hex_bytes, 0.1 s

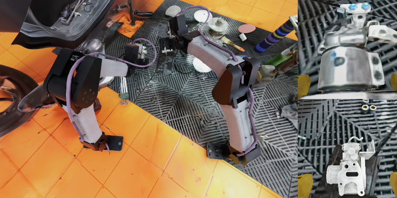R 117 487 518, -10 69 72, 99 -1 14, 90. L -82 543 447, 15 64 75, 98 1 -20, 93. Camera 574, -3 95 30, 100 3 0

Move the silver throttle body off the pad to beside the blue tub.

7B67F186E7FE81F8010D7800800800800800800014
